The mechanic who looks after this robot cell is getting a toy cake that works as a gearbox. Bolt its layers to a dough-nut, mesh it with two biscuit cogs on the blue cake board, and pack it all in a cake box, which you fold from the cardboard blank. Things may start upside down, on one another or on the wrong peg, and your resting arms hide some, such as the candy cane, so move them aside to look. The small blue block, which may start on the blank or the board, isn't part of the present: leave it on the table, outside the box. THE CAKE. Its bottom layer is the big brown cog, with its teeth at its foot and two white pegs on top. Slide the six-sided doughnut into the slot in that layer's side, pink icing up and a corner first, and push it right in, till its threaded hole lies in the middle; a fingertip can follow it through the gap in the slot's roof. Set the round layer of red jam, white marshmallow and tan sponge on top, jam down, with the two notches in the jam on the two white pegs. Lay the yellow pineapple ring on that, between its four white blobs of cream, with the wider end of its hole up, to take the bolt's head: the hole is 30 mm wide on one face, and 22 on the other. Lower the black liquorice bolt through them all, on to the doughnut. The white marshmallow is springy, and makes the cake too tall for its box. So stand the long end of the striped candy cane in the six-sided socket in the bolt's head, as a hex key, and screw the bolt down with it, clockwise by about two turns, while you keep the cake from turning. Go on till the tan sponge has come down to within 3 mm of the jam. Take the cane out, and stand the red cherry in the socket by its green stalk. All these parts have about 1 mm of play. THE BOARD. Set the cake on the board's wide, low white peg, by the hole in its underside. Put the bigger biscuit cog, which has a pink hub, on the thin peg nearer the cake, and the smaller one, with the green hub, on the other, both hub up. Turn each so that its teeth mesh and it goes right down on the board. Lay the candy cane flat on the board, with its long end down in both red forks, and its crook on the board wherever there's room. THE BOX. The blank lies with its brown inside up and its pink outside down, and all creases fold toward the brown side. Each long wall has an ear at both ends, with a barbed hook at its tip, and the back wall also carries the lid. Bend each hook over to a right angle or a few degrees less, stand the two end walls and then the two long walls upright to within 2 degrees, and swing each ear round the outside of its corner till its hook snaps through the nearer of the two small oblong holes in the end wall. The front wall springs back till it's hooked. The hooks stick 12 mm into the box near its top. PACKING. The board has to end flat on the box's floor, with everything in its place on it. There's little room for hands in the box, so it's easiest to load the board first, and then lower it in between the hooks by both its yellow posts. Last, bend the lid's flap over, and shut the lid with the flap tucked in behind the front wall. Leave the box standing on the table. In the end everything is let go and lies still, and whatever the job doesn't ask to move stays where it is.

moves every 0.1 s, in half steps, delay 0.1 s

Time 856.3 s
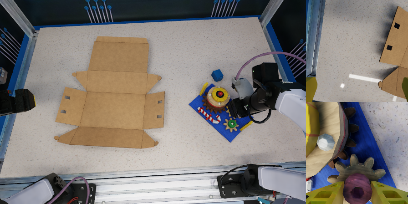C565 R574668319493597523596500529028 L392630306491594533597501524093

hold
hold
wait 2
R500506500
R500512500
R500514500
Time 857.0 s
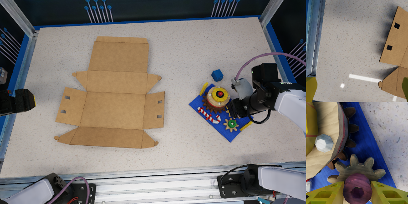C565 R574669319493597524596500529028 L392630306491594533597501524093

R500516500
R500514502
R500514502
R500508502
R500504500
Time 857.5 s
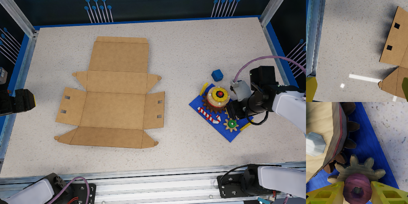C565 R574671319493597523596500529028 L392630306491594533597501524093

R502504500
R502504500
R500504500
R500504500
R502504500
R502504500
R500504500
R500504500
R502504500
R502504500
R500504500
R500504500
R502504500
R500504500
R500504500
R500504500
R502504500
R500504500
R500504500
R502504500
R502504500
R500504500500500500528
R500504500500500500528
R502502500500500500517
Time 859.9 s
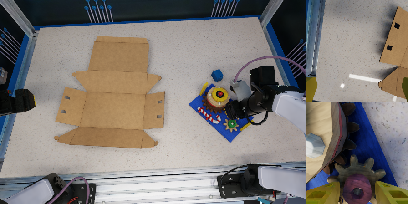C565 R574672319492597524596500529046 L392630306491594533597501524093

hold
hold
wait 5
R500472498 L502480496500500500494
R500442498 L504460494500500500494
R496418498 L517486481483508481488
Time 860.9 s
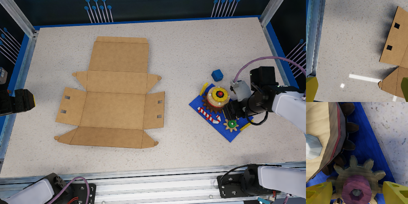C565 R574672320492597524596500529055 L392630306491594533597501524091

R492398500 L530522466464514462488
R469404482504510504500 L550584449447522441488
R446418459502516508500 L563616435438526427488
R404440433505530516500 L573624430444526421488
R380454422509542522500 L579628430448524415488
